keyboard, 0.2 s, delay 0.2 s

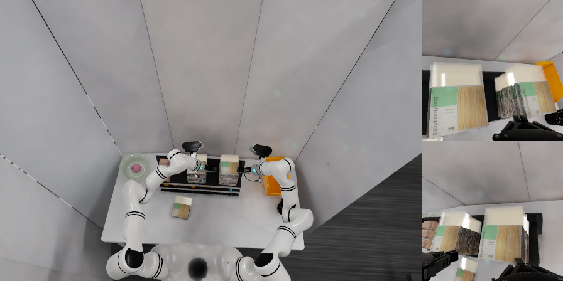R 161 1097 552, -39 85 35, 92 39 8, 0. L 21 1101 560, 44 85 28, 89 -40 -20, 0. Camera 1416, 1 83 56, 100 -1 0

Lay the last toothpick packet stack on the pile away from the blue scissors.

R> a37 f33 s19 e1 L> a38 f33 s18
